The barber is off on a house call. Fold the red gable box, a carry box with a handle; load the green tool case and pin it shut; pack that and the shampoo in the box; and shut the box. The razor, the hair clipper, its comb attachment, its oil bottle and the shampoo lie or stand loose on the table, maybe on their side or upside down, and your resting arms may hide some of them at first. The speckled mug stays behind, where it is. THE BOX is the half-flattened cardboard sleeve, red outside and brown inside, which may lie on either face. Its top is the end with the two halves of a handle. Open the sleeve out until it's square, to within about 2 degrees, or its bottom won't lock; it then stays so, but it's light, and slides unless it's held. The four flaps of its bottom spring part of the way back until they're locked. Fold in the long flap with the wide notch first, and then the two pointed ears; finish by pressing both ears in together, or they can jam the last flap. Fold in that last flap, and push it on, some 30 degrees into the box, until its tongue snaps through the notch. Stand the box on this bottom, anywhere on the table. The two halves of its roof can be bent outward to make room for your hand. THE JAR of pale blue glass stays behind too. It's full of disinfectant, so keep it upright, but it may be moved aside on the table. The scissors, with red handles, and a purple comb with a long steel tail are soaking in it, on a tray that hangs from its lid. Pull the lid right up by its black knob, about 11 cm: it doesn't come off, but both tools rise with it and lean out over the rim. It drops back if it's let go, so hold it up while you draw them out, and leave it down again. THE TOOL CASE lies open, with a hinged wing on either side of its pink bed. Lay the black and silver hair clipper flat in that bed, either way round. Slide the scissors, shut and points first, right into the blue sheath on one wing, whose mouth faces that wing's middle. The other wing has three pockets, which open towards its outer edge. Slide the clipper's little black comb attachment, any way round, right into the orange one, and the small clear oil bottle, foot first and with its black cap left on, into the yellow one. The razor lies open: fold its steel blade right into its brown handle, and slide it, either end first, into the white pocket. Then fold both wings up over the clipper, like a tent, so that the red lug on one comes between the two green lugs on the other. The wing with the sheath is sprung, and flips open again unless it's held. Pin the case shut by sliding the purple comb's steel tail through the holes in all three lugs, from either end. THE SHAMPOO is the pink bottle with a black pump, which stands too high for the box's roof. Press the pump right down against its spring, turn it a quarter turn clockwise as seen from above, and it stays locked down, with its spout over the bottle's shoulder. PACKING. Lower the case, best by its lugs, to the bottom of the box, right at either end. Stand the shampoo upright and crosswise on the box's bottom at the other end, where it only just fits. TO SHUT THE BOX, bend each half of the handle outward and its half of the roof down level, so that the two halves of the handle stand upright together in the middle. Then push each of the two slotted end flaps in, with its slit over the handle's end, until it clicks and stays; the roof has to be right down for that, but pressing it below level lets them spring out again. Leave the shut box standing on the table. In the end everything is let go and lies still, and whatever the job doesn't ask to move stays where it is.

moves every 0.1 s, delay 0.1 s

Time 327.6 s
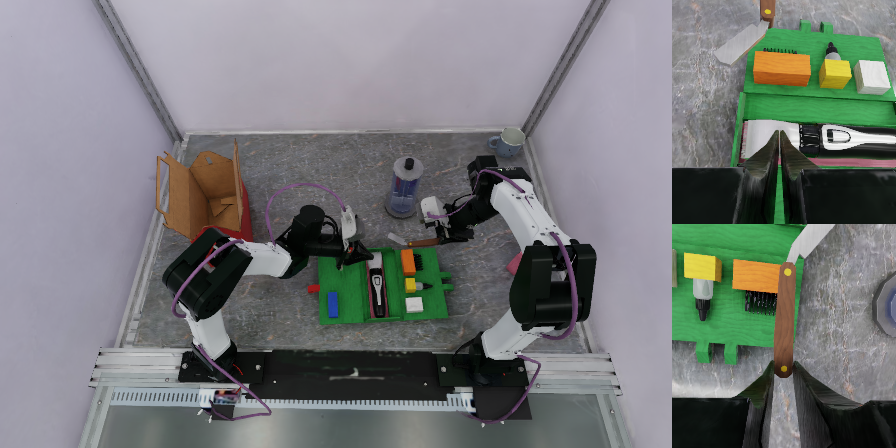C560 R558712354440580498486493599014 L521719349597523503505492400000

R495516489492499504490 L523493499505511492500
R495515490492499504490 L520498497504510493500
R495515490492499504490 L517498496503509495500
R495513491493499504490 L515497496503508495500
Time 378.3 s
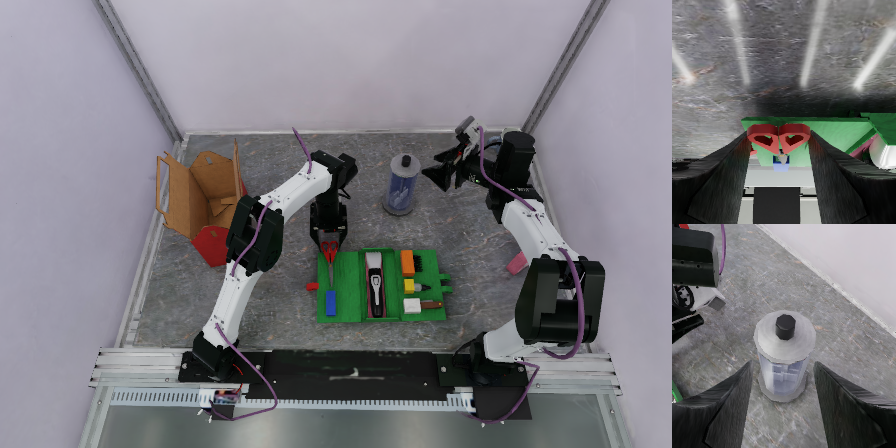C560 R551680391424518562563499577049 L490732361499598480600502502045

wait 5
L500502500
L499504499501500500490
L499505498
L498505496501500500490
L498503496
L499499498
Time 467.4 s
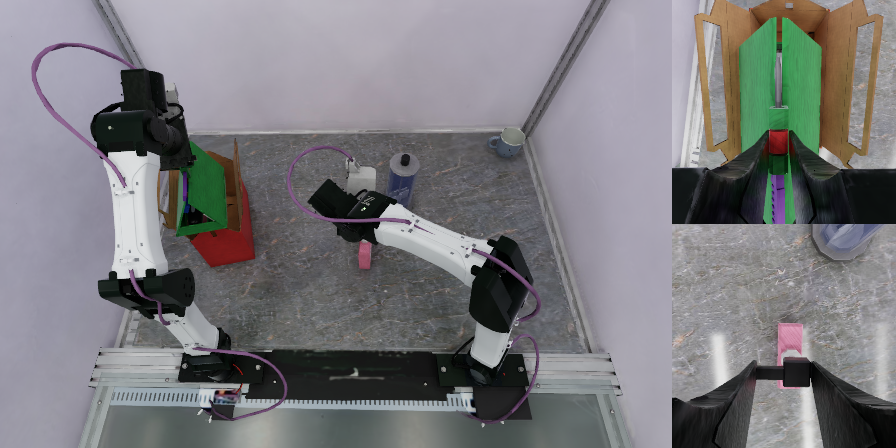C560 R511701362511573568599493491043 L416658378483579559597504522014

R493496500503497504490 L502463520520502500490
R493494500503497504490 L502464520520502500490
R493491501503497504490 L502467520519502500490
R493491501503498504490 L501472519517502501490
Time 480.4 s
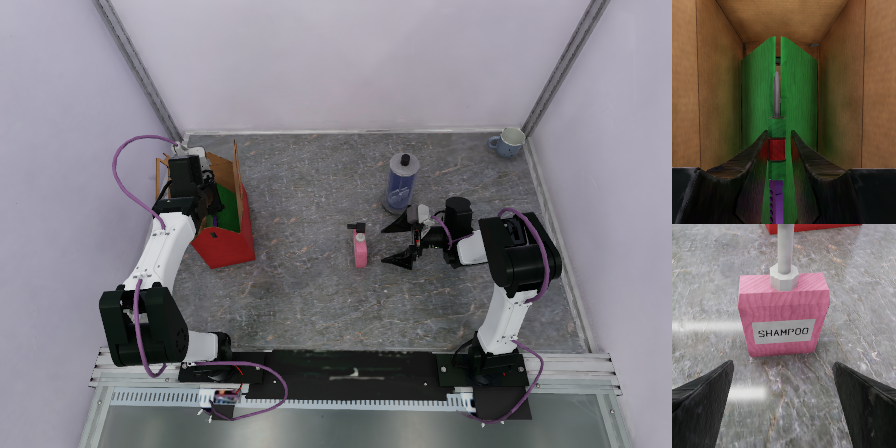C560 R525723358401509505505499600082 L416703382483568571597500523017

L502510494494501499500
L502508496496501500516
L501505498497501500516
L501501499499500500512
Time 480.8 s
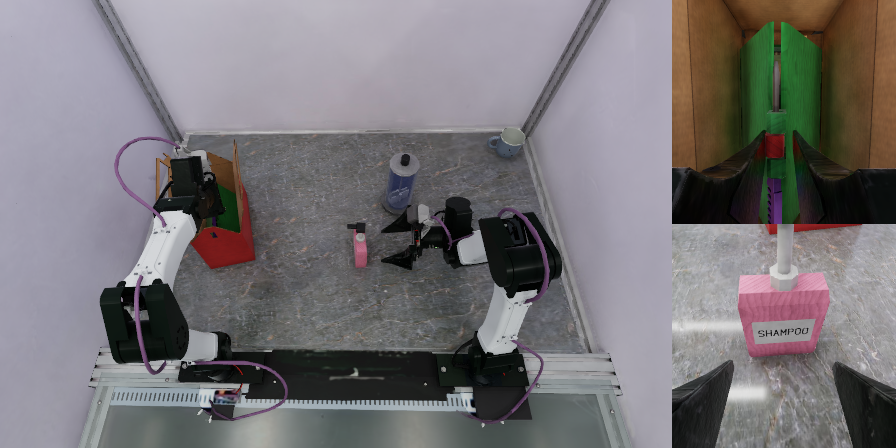C560 R525723358401509505505499600082 L416706380483572568597501523032

hold
L500498502
L500497502
L500498502
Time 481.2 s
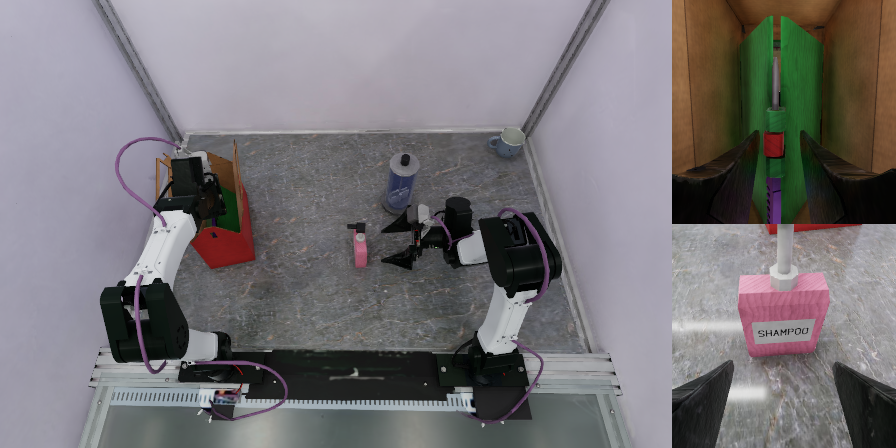C560 R525723358401509505505499600082 L416706380484572567597501523032

L500499501
L500499501
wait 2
L500482501
L500465501
L500450501
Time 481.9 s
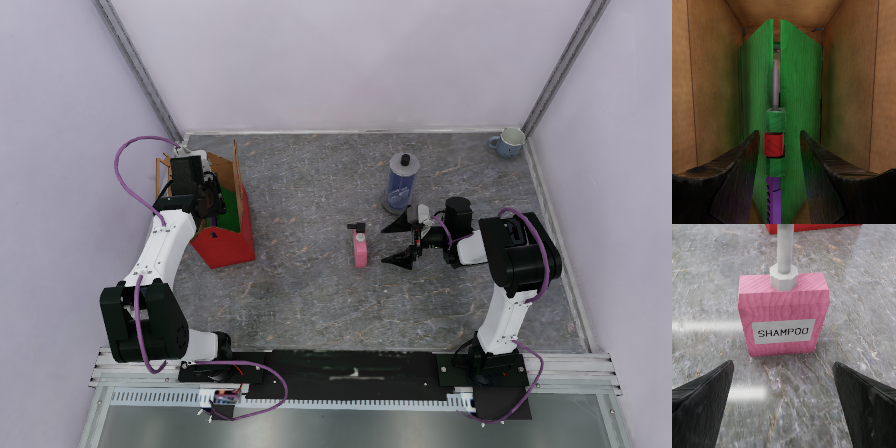C560 R525723358401509505505499600082 L416701381483571568597501523032

L500446497
L501455487497500500500
L503464479495500500500
L506473463497500500500
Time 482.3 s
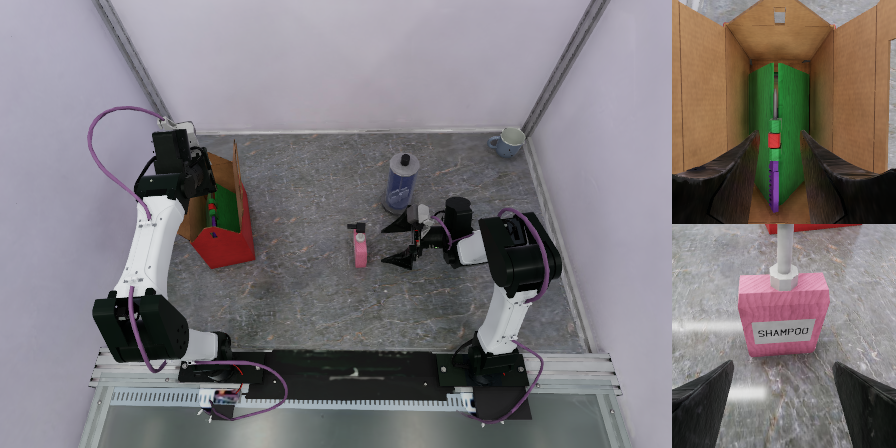C560 R525723358401509505505499600082 L416681383483567573597500523032

L509475451499500501500
L511478449502500501500
L509483456503500501500
L504496467
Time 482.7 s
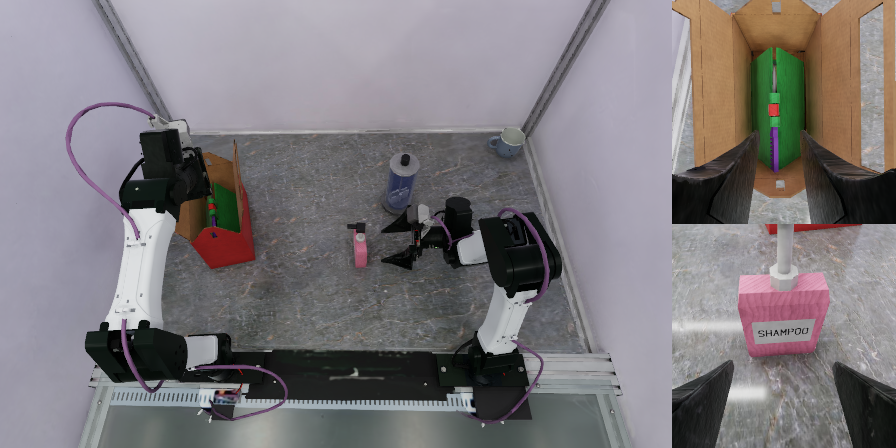C560 R525723358401509505505499600082 L419669372485562577598499520032

L501510476496498501500
L501515482495498501500
L502513483496498501500
L501507483498498501500
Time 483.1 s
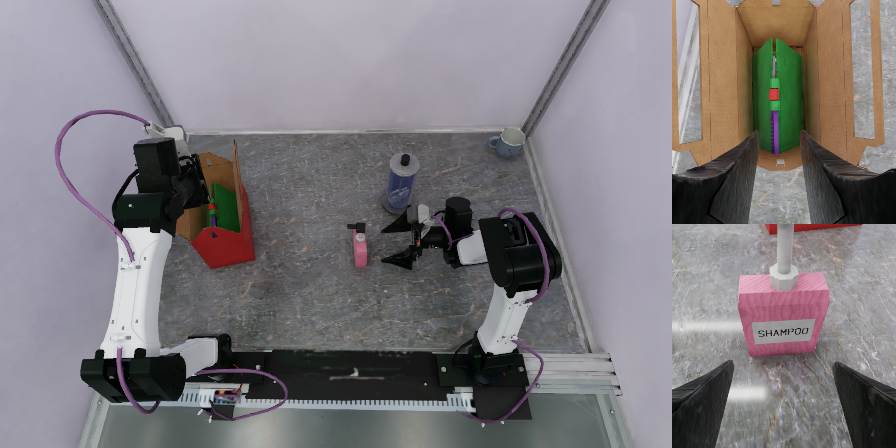C560 R525723358401509505505499600082 L420670367484563576598500520032

L501504484
L500505484499497501500
L500508486498497501500
L499510489497497501500
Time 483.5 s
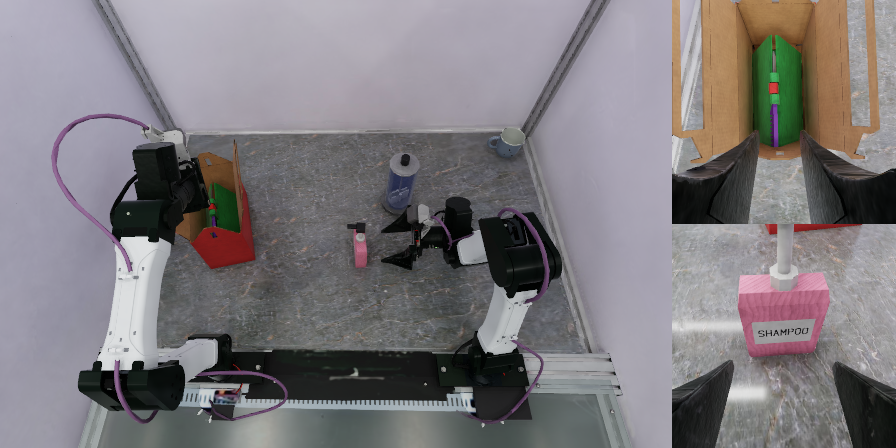C560 R525723358401509505505499600082 L421667364484560578598500520032

L498511491497498500500
L498511493497498500500
L498511494497498500500
L498511494497498500500
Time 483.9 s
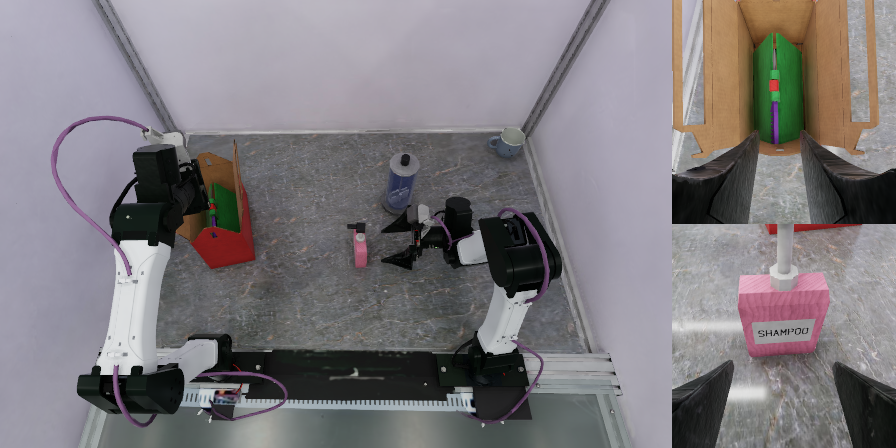C560 R525723358401509505505499600082 L421668363484561578598500521032

L498509494497498500500
L499505496
L499502498
hold
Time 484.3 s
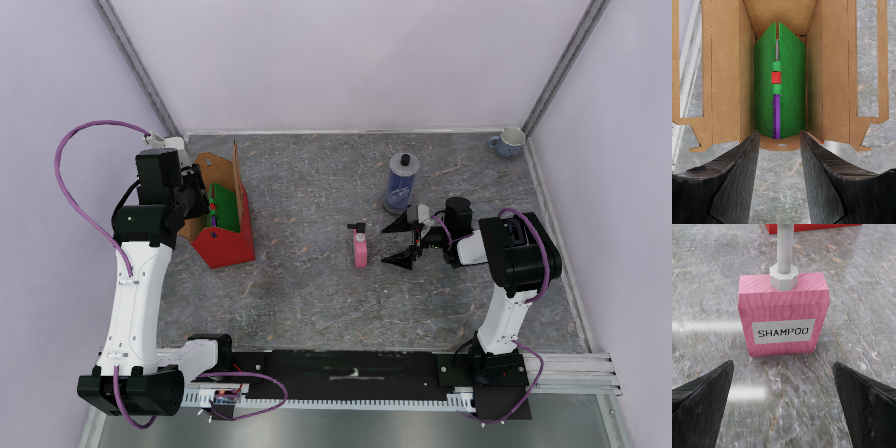C560 R525723358401509505505499600082 L420670362482563576597500522032

hold
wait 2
R498502500500498500500 L512494493500501500505
R495505501500497500500 L524488485499502500505
R493506501500496500500 L533482479
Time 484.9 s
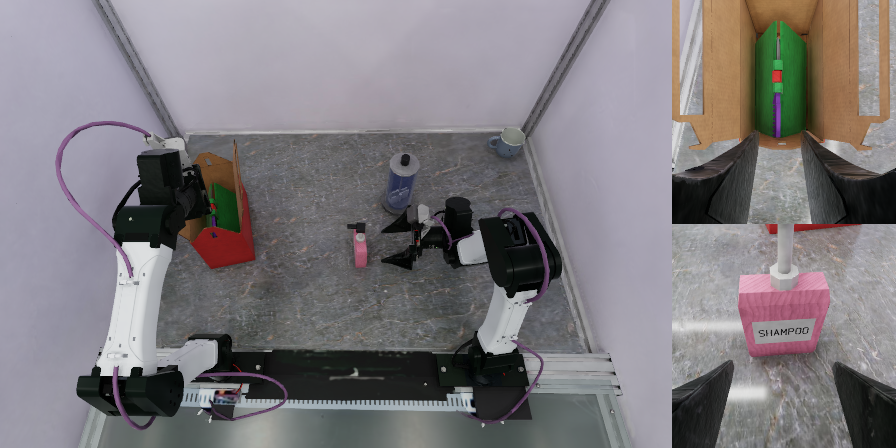C560 R525724358401509505505500600082 L423670361483564575598501521036

R491505503501494500500 L534476477500501500508
R490502505503494501500 L532474477501498500507
R488501504504492501500 L531477477500497500505
R487502500503492501500 L532484480499496500508
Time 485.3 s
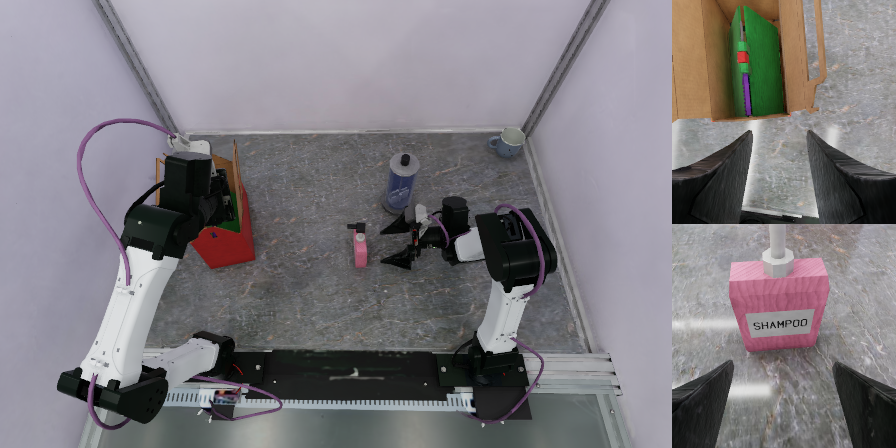C560 R524727359401510503504501600082 L438664354489564576599501513043

R487502499502492501500 L532490484498495500508
R488500499502493502500 L532495487497494501506
R488499498502494502500 L533498490498494501508
R488498498503495502500 L534498493499495501507
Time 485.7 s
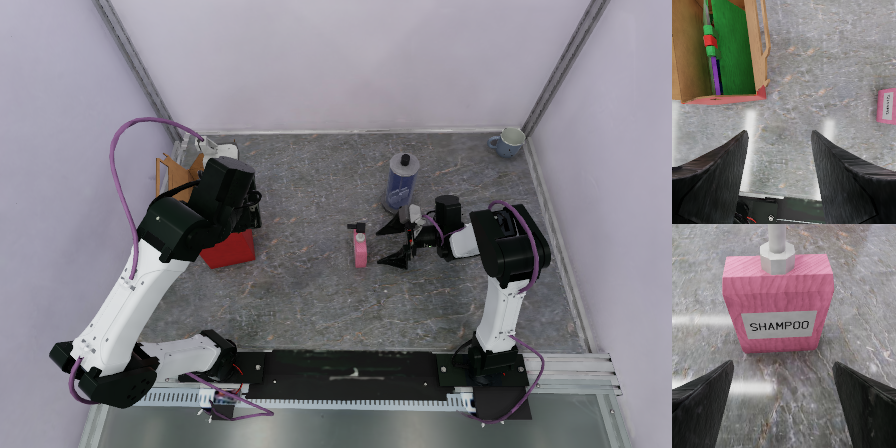C560 R522730359401511500500502600082 L452662349491566574599501510053

R488496499504496503500 L534500494499495501505
R488495501504496503500 L535501497500495500508
R488496501503497502500 L537502499500496500508
R489497500503497502500 L537503500500496500506
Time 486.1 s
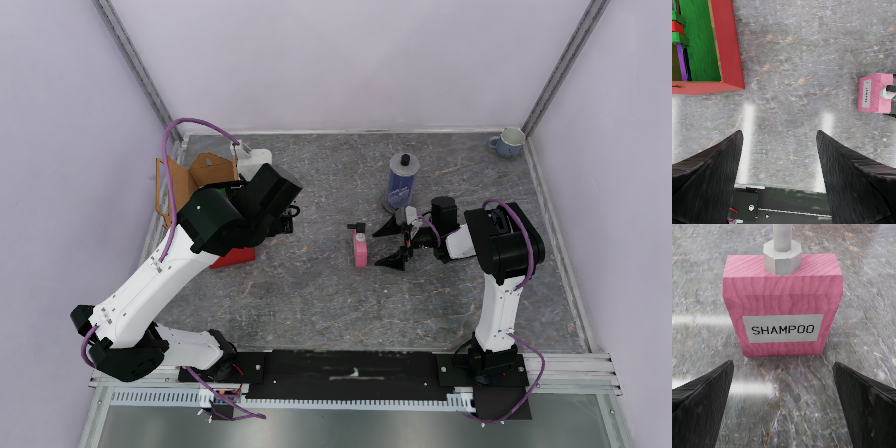C560 R519731359401510498498502600082 L465665346492568573600502509064

R490495501503498502500 L537505502500497500507
R493496502503498502500 L538507504500497500507
R495496502503499501500 L538508505500498500505
R495496501503499501500 L538510508
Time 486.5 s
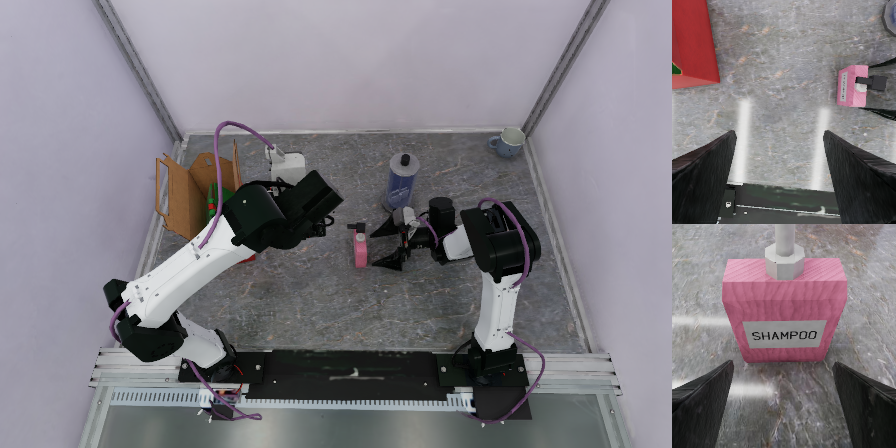C560 R518731359400509497497501600082 L479668346492570571600502509071

R495496501 L538513510501499501500
R495496501 L537515512
R494497500 L539516516502500499500
R494498500 L540516519502500498500
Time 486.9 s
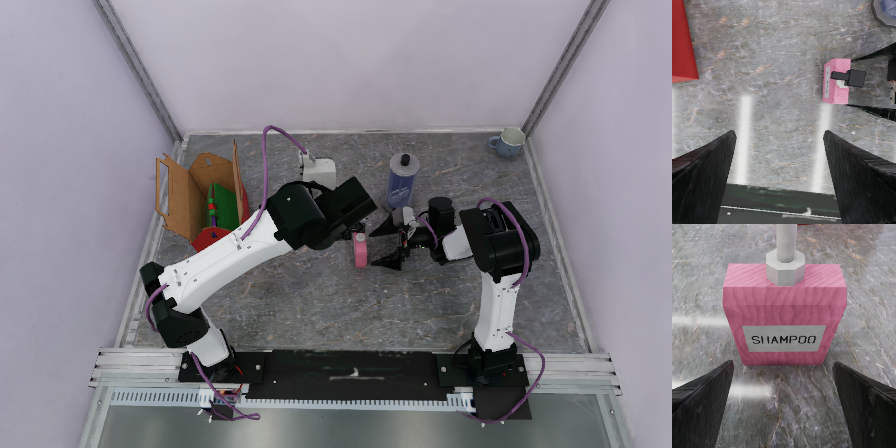C560 R517730359400509496496499600082 L490676348491572569600505508071

R495499501 L540516520503500497500
R496500501 L531508516503500497500
R497500501 L528508515503500496500
R497500502 L524507514502501496500
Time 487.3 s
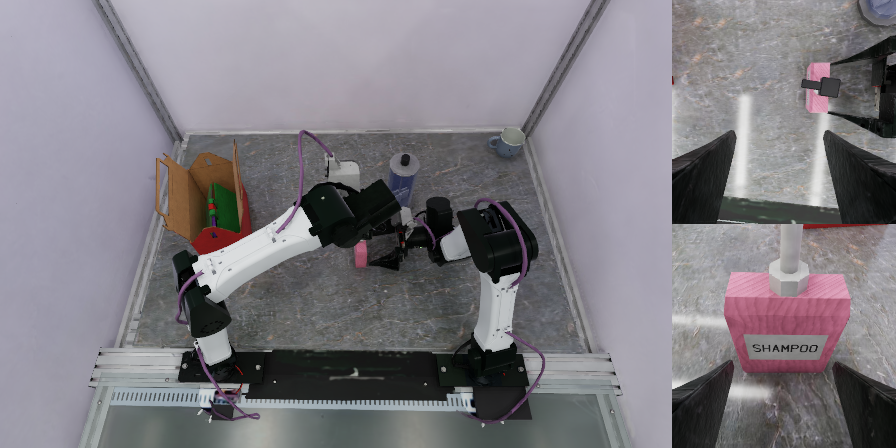C560 R516730359400509496496499600082 L499682351491572569600506507071

R497501501 L524507515502501496500
R497501501 L523508515502501497500
R497501501 L521507514
R498501501 L518505512
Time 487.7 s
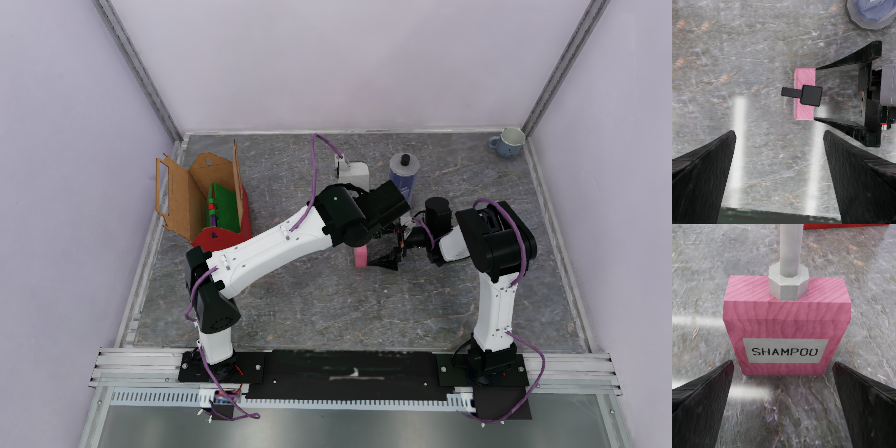C560 R515730359400509496496499600082 L504686354492571570600504507071

R498501501 L515502511
R499501501 L512500509
R496501501 L509498507
R494501501 L507497506
